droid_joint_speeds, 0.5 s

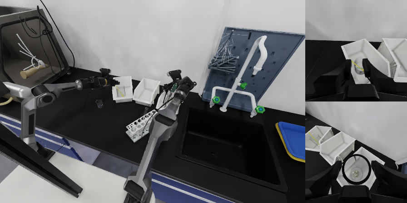R joints -12 134 -135 40 63 -57, 597 -298 208, 64 45 -62, 60 -79 5, 76. L joints -23 122 -98 55 24 -68, 575 133 167, 86 2 -51, 3 -100 2, 26. Camera -136 -410 746, 70 23 -68, 32 -95 0

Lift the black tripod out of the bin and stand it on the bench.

[0.19, -0.17, 0.04, -0.19, -0.13, 0.32, 0.65, 0.00, 0.00, 0.00, 0.01, 0.00, -0.01, 0.73]
